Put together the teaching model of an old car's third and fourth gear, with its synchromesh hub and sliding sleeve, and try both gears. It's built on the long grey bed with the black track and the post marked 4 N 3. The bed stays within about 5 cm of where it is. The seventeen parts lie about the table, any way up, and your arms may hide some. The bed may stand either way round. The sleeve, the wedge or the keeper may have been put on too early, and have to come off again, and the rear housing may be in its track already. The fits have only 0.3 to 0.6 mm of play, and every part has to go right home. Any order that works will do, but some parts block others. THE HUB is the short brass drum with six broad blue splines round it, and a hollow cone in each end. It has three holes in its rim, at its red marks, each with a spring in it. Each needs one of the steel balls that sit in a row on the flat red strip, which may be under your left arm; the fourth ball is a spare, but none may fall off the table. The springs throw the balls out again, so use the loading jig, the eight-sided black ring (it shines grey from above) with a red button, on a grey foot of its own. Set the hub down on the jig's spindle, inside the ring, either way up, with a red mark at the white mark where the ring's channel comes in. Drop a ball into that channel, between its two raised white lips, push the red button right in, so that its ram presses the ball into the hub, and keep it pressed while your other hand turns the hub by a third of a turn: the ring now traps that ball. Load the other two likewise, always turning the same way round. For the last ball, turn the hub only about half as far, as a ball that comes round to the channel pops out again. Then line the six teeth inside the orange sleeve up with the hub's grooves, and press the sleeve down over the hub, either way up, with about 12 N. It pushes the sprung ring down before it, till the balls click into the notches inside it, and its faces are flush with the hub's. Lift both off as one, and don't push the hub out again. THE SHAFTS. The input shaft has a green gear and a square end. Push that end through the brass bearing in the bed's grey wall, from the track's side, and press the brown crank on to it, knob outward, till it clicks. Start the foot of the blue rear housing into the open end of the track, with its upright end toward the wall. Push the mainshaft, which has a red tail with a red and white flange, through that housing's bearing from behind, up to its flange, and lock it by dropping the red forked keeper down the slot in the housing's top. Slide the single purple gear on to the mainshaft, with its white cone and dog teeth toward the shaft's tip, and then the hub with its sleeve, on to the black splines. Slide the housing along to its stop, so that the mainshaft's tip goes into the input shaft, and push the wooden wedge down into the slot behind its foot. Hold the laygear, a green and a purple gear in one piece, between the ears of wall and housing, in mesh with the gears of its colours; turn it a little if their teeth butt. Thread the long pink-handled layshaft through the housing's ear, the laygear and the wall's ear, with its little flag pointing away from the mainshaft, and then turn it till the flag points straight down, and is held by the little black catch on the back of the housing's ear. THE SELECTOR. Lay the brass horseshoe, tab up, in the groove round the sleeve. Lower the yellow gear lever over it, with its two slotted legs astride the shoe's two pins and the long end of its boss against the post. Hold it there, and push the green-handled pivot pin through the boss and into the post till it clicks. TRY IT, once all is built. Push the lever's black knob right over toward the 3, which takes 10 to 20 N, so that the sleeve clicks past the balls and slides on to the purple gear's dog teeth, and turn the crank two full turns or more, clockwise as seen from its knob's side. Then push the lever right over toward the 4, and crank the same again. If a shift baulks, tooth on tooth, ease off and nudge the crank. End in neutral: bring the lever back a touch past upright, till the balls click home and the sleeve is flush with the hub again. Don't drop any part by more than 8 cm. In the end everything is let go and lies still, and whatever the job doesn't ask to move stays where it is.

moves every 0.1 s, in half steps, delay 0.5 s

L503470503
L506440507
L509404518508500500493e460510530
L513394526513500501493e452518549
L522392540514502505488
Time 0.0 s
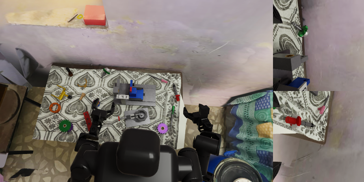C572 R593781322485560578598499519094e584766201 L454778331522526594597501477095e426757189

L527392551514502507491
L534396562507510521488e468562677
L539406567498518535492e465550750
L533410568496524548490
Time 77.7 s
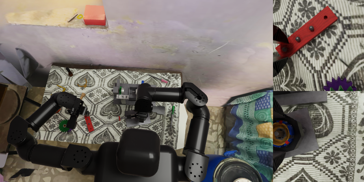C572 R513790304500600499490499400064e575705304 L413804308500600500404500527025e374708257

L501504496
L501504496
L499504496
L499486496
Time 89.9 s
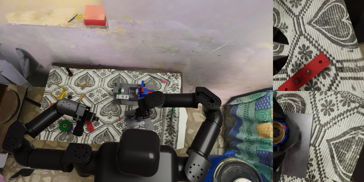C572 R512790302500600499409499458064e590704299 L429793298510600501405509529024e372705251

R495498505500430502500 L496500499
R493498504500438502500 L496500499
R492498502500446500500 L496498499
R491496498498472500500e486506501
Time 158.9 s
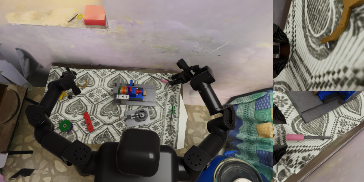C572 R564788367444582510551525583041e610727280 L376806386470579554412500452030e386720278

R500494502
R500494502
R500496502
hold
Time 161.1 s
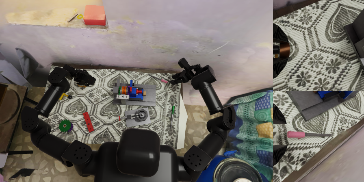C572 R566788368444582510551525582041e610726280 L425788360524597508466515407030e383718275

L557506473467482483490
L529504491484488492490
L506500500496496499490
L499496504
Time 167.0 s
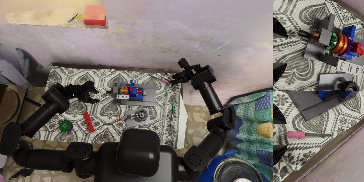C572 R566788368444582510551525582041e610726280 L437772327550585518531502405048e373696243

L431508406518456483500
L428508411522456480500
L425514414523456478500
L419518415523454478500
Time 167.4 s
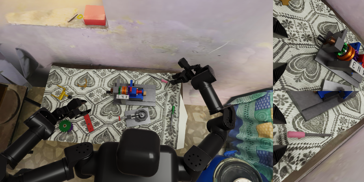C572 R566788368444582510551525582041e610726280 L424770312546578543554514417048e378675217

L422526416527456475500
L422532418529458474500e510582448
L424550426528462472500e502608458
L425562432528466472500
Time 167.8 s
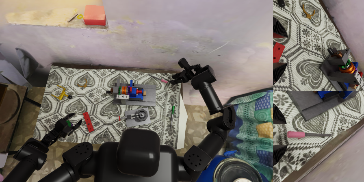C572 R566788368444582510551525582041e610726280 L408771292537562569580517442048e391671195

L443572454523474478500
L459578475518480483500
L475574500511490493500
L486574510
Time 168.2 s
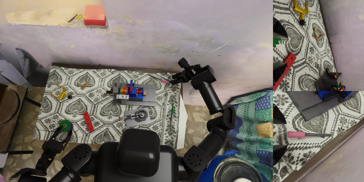C572 R566788368444582510551525582041e610726280 L392776276523540589595509471048e395686184

L492542510
L497516505
hold
hold
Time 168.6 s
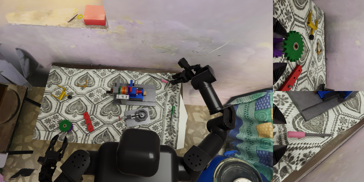C572 R566788368444582510551525582041e610726280 L383791270514526595599500485048e397708180

hold
L512506514506476499500
L521512528510452500500
L529512542512454497495
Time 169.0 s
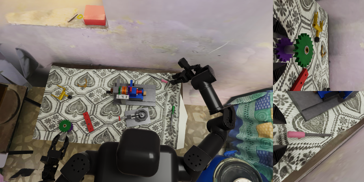C572 R566788368444582510551525582041e610726280 L382796271514526596599501485048e399717179

L517508553512466497495e572560476
L502506559508482498495e544552493
L490504560504494499500
L489498548
L492500535e506520507
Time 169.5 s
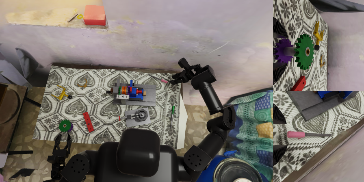C572 R566788368444582510551525582041e610726280 L384799274494523597600502506048e404721176

L496500516500498500460e512514499
L496494507502498501460
L498496500500500502466
L498498500500500500479
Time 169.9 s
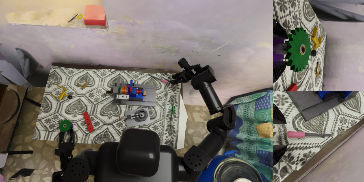C572 R566788368444582510551525582041e610726280 L385801286484519597599500517043e411730175

L498498500500500500479
L498498500500500500479
hold
hold
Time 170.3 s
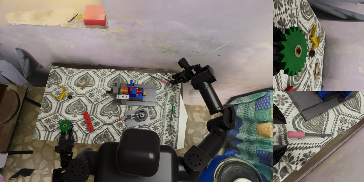C572 R566788368444582510551525582041e610726280 L385801288483519597599500517022e412731176

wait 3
L503478503
L507456504
L523432519
L540422529
L561416545502504501490
L569422553501506504490
L579428561498518515490
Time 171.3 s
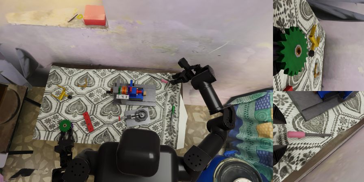C572 R566788368444582510551525582041e610726280 L385797288483520597598500517022e411728175

L583434562495530528490
L583444562493540537490
L581450562491544539490
L579456561494546541490
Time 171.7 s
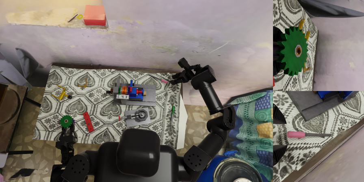C572 R566788368444582510551525582041e610726280 L395783296484520597599502516022e408719174

L578460559496546540490
L572466556499546539490e431474571
L571466554504548540490e433478578
L568474551506548542490
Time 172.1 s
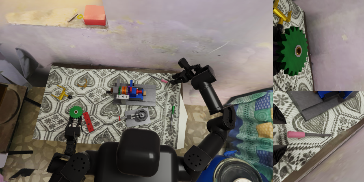C572 R566788368444582510551525582041e610726280 L411773308503525597596525490022e398712179

L564476550510546541490
L560478549516544539490
L553480549520542538490
L548484546524542537490
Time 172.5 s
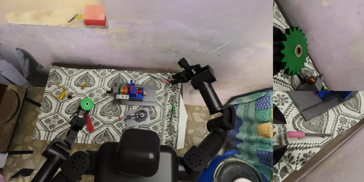C572 R566788368444582510551525582041e610726280 L426766320527532591576550459022e386708192

L546484544528542536490e472492587
L543486541533540533490e477492588
L542490537534538531490
L537496534536538528490
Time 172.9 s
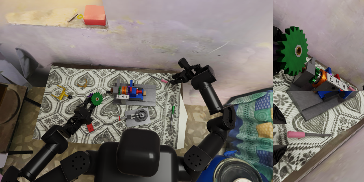C572 R566788368444582510551525582041e610726280 L440763328547535581542572445022e376707208

L535492535540538527490
L529492534541538525490
L529492532543538522490
L524494531542538520490
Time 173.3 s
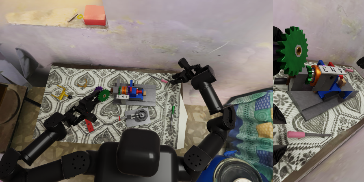C572 R566788368444582510551525582041e610726280 L449761335560532574511588453022e372706223

L524494531542540519490
L522494530542540519490
L520494530542538519490
R484526500501504504495 L519494528541540517490
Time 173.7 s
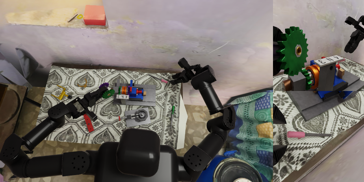C572 R566788368444582510551525582041e610726280 L458760341576525561481597485022e371707241

R466552502503506505495 L519494528539542517490
R458564498501504504494 L519494526539542517490
R463556499499502504500 L517494527539542517490e531502567
R474538502 L516496525536542520490e535502566
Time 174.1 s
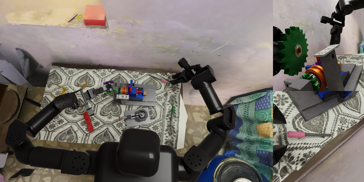C572 R566788368444582510551525582041e609727280 L463760345588521542468592522022e374706257

R482528500 L518496524534542520490
R490514500500500500466 L518496522532544523490
R496508499500500500466 L516494525531544525490
R500504498500500500475 L516496525530544528490
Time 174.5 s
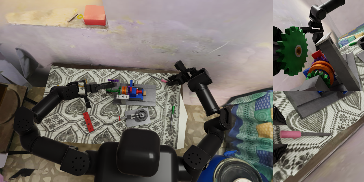C572 R559798369443581514553524581035e607731280 L468760349595524518470577556022e380705271

R500504498500500500484 L516500523528542530490
R498504499498500500484 L516500523525540535490
R498504499498500500484 L514500523524540539490
L514500521521538542490
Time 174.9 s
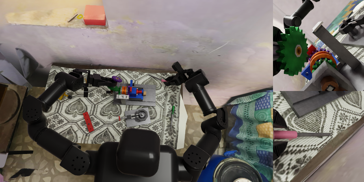C572 R557801369442580514553525581017e605734280 L471761352592539494481557580022e388703284

L514502521520534547490
L514504521517528551490
L513506519515524552490
L517516527513518552490
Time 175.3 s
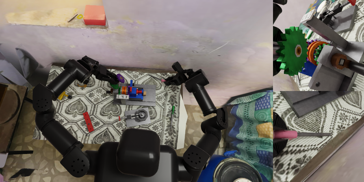C572 R557801369442580513553525581017e605734280 L475763355574563477496539592022e400697296

L523526534513512550490
L527534533507506529490
L524540529502500510490
L505530519
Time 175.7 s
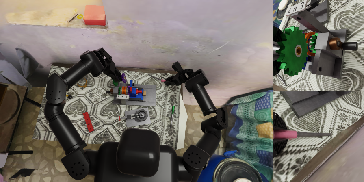C572 R557801369442580513553525581017e605734281 L478765358541587473505528596022e417689304

L500510506
L495498505
L495498505
L495496505
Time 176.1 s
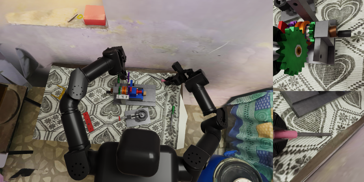C572 R557801369442580513553525581017e605734281 L484772364519595476505524597022e433686309

L497498503
L497498503
L497498503
hold
hold
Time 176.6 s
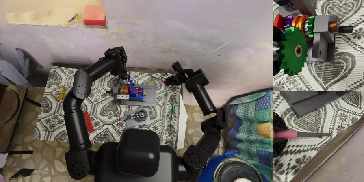C572 R557801369442580513553525581017e605734281 L484774365519595476504524597022e436689310

hold
hold
hold
R500486500504498499490 L500510500
R498470500508496500490 L500522502
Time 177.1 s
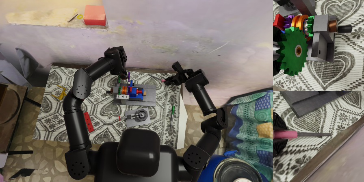C572 R557801369442580513553525581017e605734280 L484773365519595476504524597022e436689310

R494468500520490499490 L500530500
R492472500531486499490 L501530498
R485480491534484498490 L503532495
R485482491534484498490 L501536496
R483482490534482496490 L501540496
R483482490534482496490 L501542496
R481480488534482498490 L502534493
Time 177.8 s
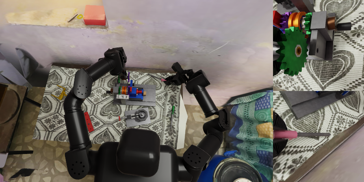C572 R556797369442579520548514586017e609734276 L483777365519595476504524597022e436691311

R481482488533484498490 L502528491
R481484488532484496490 L500524490
R479484489534482496490 L499520488
R479484489534482498490e509510469 L499516486
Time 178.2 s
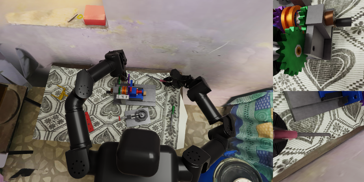C572 R552794367441574532538490592017e615735268 L483784365519595476504524597022e436694311

R478486487533484498490e507512471 L501516485
R479484489533484498490 L500512490
R477484491534484496490 L500506494
R477486491532484496490 L499504496
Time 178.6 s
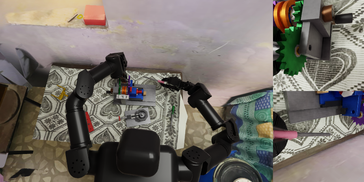C572 R548792365439567542526467591017e618736261 L483788364519595476504523597022e436696311

R477490489528486497490 L499504496
R486492495520490497490 L499504496
R491494496514494499490 L501502498e496512499
R490492500512496499490 L500502498e496512499
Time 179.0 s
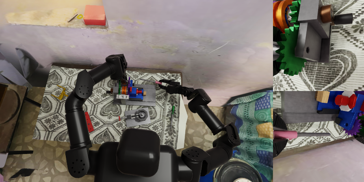C572 R544790363435558550514445582017e620738257 L483790363519595476504523597022e435697311

R489494499510496500490
R487492499510494500490
R487492499510494500490
R488492501508496500490
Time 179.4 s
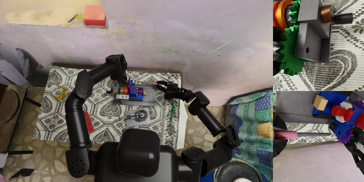C572 R540788361432551553507433574017e620739255 L483790362519595476504523597022e435697311

R492492502506498500490
R499494502
R500494502
R500494502
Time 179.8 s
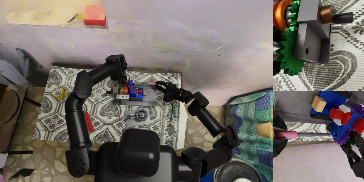C572 R537788361431548553503428569017e619739255 L483790362519595476504524597022e435698311

R500494502
R500494502
R500494502
R500494502
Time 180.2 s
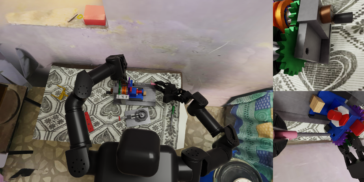C572 R536788361430547554503426568017e619739255 L483790362519595476504524597022e435698311

R500496502
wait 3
R494500501 L502502500500502500490
R486500501 L501504498
R480498501
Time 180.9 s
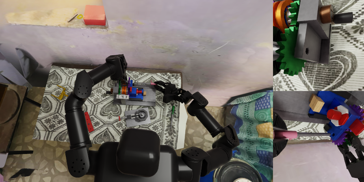C572 R536788361430547554503426567017e619740255 L483790362519595476504524597022e435698311

R477498499
R481500499
R481502499
R481502499
R479500497
R485500498
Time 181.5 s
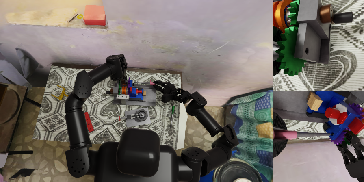C572 R534787361430546554503426567017e618740256 L483790362519595476505524597022e435698311

R485498499
R484498500
R484498500
R485498499
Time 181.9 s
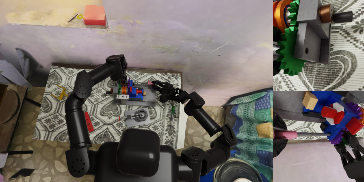C572 R531788361430547554503426567017e617741257 L483790362519595476505524597022e435698311

R484498500
R484498500
R489498499
R494498500
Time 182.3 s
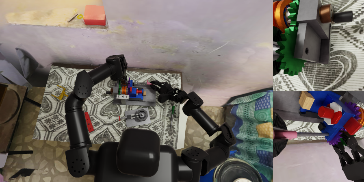C572 R529788361430547554503426567017e616742257 L483790362519595476505524597022e435698311

R496498499
R496498499
R496498499
R496498499
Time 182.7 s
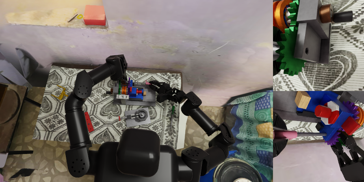C572 R527788361430547554503426567017e616743258 L483790362519595476505524597022e435698311

R496500499
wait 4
R485500499498500500490
R473500500494500501490
R465498500494500500490
R466498502494500500490
R466498502494500500490
R463498499494500501490
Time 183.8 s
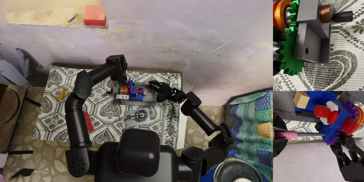C572 R526788361430547554503426568017e615743258 L483790362519595476505524597022e435698311

R461496499494500501490
R461496499494498501490
R473496498
R477496498497498503490
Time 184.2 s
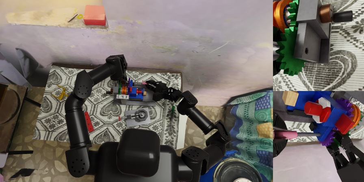C572 R519788362431550552503430571017e612745261 L483790362519595476505524597022e435698311

R477496498494500501490
R479496497
R481494499
R481496499497498503490
